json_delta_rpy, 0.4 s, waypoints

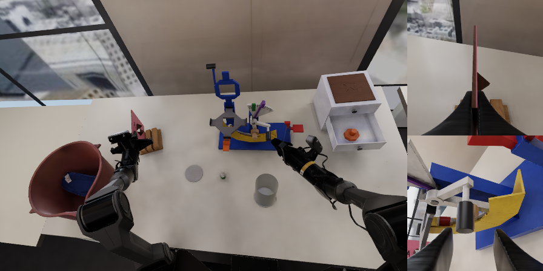R 406 -79 134, 76 58 -29, -1 -43 -90, 33. L 426 478 163, 89 30 -34, 32 -95 0, 4. Camera -6 1 892, 50 22 -84, 12 -98 -18

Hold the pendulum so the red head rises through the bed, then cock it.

{"right": {"position": {"x": 2.0, "y": 7.0, "z": 7.3}, "rotation": {"roll": 1.5, "pitch": -0.9, "yaw": 0.2}, "grip": 0.34}, "left": {"position": {"x": 0.8, "y": 3.1, "z": -9.4}, "rotation": {"roll": 0.2, "pitch": 0.7, "yaw": 0.6}, "grip": 0.00}}
